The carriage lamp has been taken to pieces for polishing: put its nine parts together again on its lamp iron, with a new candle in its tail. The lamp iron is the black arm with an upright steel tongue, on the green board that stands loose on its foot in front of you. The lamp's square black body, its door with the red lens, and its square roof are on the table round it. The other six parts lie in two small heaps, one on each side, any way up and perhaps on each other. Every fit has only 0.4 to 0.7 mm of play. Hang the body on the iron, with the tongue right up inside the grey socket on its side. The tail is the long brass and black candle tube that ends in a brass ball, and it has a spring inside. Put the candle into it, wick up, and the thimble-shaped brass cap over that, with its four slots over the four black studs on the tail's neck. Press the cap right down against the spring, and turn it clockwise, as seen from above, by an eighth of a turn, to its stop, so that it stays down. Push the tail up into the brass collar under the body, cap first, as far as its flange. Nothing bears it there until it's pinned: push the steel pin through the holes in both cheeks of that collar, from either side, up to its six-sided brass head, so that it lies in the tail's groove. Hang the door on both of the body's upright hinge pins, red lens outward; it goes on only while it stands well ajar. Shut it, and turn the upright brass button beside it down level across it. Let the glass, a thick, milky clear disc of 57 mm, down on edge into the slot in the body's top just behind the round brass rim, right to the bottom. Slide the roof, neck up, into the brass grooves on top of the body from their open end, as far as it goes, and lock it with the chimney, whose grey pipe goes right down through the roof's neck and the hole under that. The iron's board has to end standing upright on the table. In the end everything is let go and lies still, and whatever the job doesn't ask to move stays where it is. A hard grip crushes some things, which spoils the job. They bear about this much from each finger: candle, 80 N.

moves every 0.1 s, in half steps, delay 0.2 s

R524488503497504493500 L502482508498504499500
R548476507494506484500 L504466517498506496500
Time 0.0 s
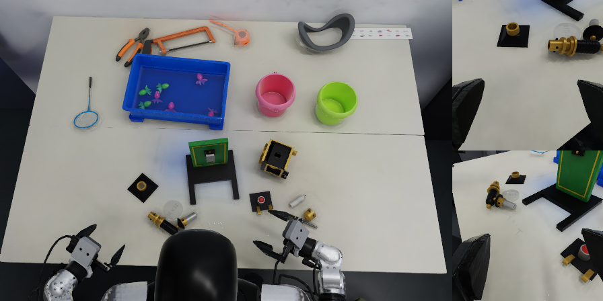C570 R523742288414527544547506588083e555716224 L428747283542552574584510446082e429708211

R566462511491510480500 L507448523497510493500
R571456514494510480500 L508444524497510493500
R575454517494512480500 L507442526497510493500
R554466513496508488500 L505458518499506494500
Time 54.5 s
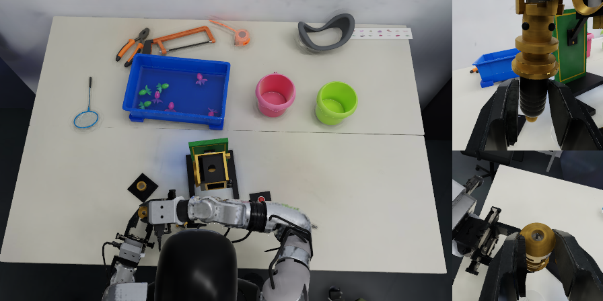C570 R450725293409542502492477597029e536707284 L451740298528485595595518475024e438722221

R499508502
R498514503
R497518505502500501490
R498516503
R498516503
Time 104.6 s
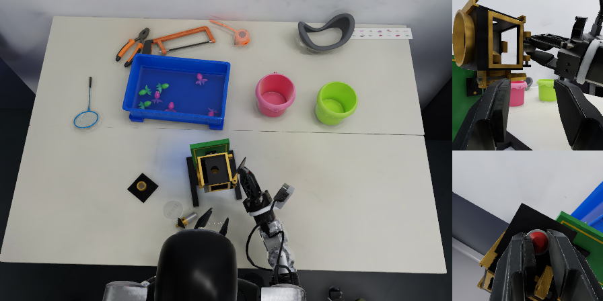C570 R510718319458468585526585545020e537729234 L497731294544456578587499451038e446730241

hold
R500504500499498502490
R499510502
R496508502500488500490
R493504503498478499490
R490502505498468499490
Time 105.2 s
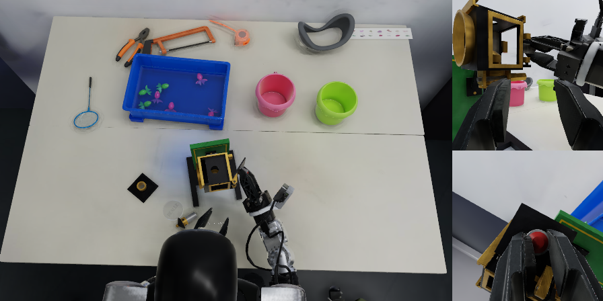C570 R510719319457468584526585546020e538729235 L497731294544456578587499451038e446730241

R490502505497464501490
R488502504497462501490
R491502504496462502490
R489502502496462502490
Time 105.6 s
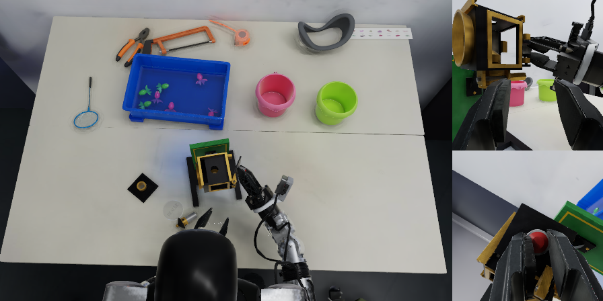C570 R508719319441468574518584551020e544727241 L497731294544456578587499451038e446730241

R489502502496462502490
R489502502497462501490
R492502502497462501490
R494502501496468502490
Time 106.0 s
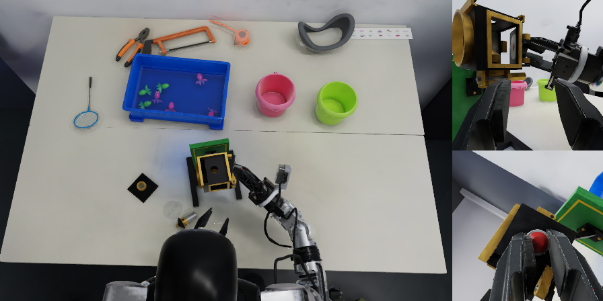C570 R505719320425468559506584553020e549724250 L497731294544456578587499451038e446730241

R494502501497474501490
R496500502497480501490
R496500502498482499490
R500498504500484500490
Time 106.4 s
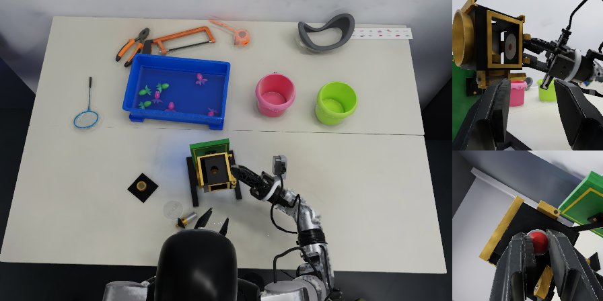C570 R504719320415468543495585553020e551721258 L497731294544456578587499451038e446730241

R501498503500486500490
R502498504500492500490
R502498504
R502498504
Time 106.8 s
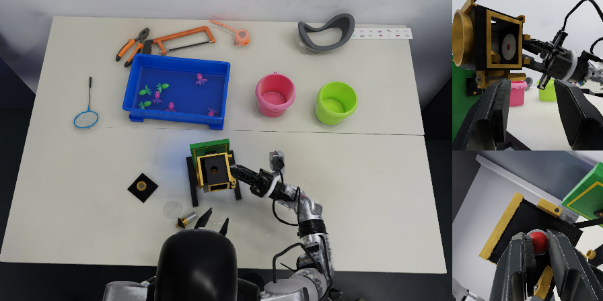C570 R503720320411468534490585552020e551718263 L497731294544456578587499451038e446730241

R502498504
R504496505
R504498505
R502498504
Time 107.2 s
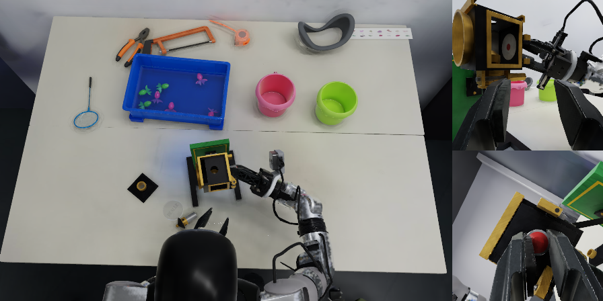C570 R503720320411468533489585552020e551718264 L497731294544456578587499451038e446730241

R502498504
R502498504
R502498504
R503498502
hold
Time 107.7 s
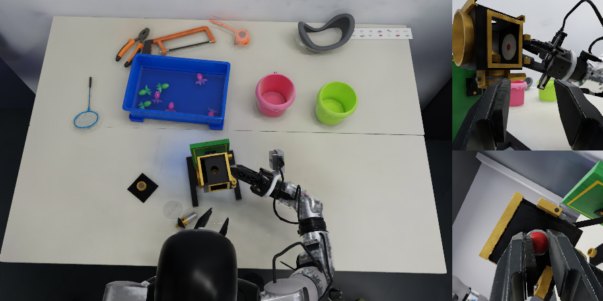C570 R503720320411469533489585551020e551718264 L497731294544456578587499451038e446730241

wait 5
R500498500500500500515
R500500500500500500515
R498500499500498500512
R496500495
R515508488
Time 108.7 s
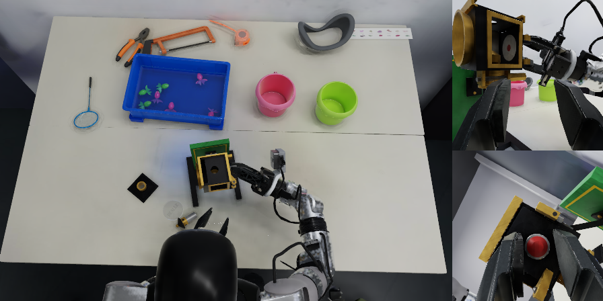C570 R503719320411469534490585552033e551718264 L497731294544456578587499451038e446730241

R535518482
R540518490497498493500
R532512501498496489500
R511498524497492479500
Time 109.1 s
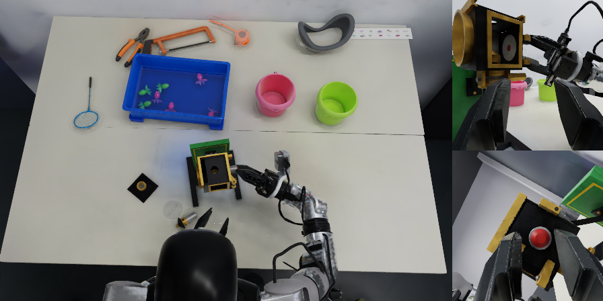C570 R507720319411469533489585552034e553716264 L497731294544456578587499451038e446730241

R495486542498490470500
R488486549495490466466
R489494543493492467466
R495502535491496473480
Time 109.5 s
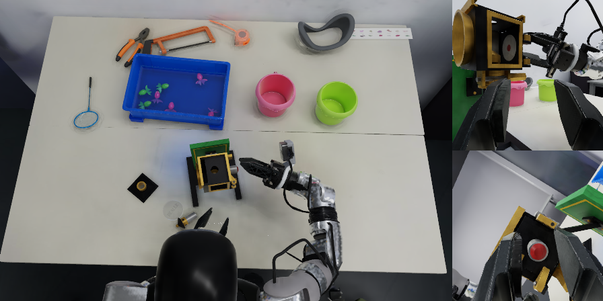C570 R508717324406479528497585553027e554711270 L497731294544456578587499451038e446730241

R491506522492498479500
R486506515495498485500
R482502510496498488500
R487502506498498492500
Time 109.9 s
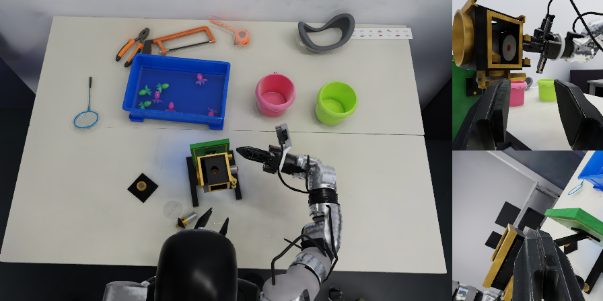C570 R507715330403494525508586551000e552704277 L497731294544456578587499451038e446730241

R488502500
R485500498
R480498494
R481496497
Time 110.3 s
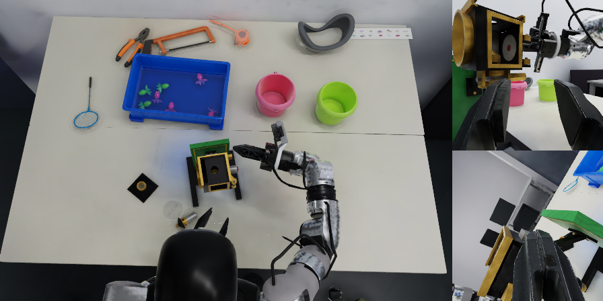C570 R505716331403499525512586550000e551704278 L497731294544456578587499451038e446730241

R483496497
R489496498
R494496498
R496496500
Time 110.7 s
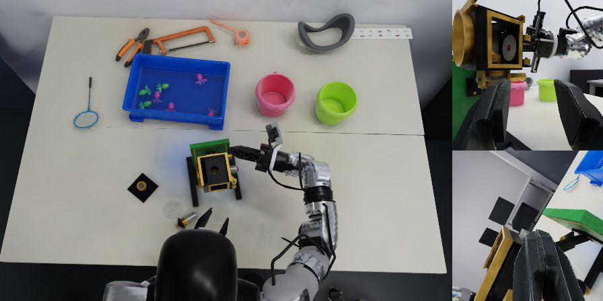C570 R502716330403500524513585550000e550705278 L497731294544456578587499451038e446730241

R497496501
R497496501
R497496501
hold
hold
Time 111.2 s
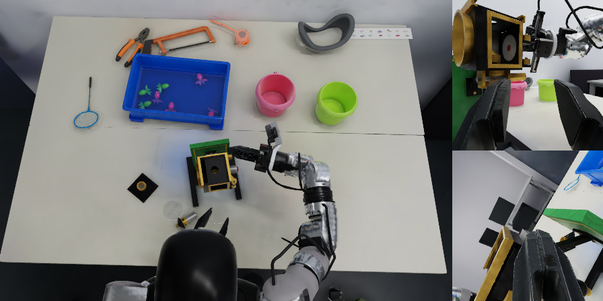C570 R502716330403500524512585550000e550705278 L497731294544456578587499451038e446730241

hold
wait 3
R502500489
R503502481
R504504474
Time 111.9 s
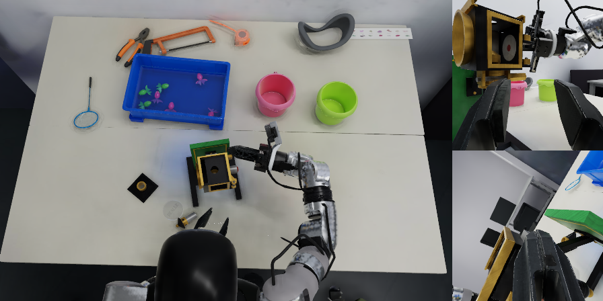C570 R501716330403499524511586550000e551705278 L497731294544456578587499451038e446730241

R504504474
R504506479
R502510485
R501514491
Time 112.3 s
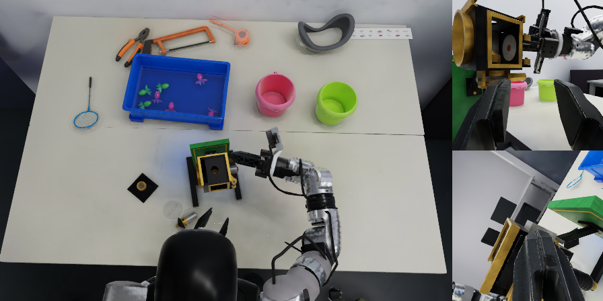C570 R502716326403498524511586550000e553707274 L497731294544456578587499451038e446730241

R503518495
R502516497
R502514497
R501514498
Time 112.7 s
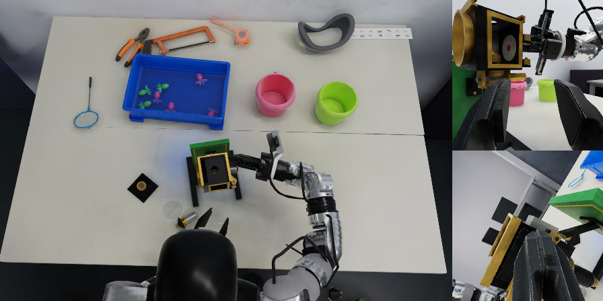C570 R502717325403497524510585551000e553708273 L497731294544456578587499451038e446730241

R499512497
R506504499
R508494498
R519492500
R526488504
R527492505
